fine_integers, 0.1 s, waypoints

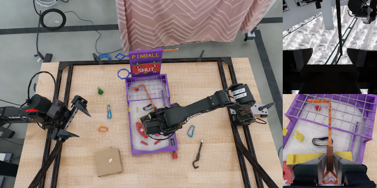R 34 -44 72, 59 22 -77, 37 -93 3, 14. L -84 249 264, -49 -82 29, 87 -47 15, 80. Camera -312 22 997, 43 1 -90, -2 -100 -2
3385,-4384,7205,-28128,-5570,-10094,1379,-8437,24910,26360,13337,6211,-16423,7980

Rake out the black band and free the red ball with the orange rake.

4807,-3416,7205,-28447,-5602,-9320,0,-8434,24905,26352,13338,6215,-16422,7980
